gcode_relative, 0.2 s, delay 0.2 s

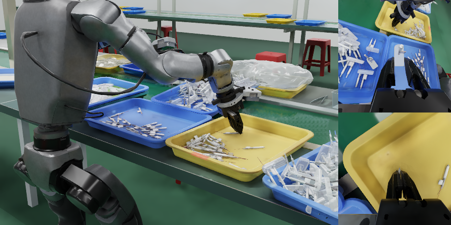R 327 -324 12, 32 -21 -92, -55 -84 0, 4. L 305 -83 125, -6 -77 -63, -97 -11 23, 20. Camera -565 -816 395, 73 61 -32, 64 -77 0

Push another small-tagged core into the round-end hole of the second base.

T1 G91 G1 X6.1 Y5.8 Z23.6 A1.1 B-4.6 C1.0 S0.0
T2 G91 G1 X0.0 Y0.0 Z0.0 A0.0 B0.0 C0.0 S0.0
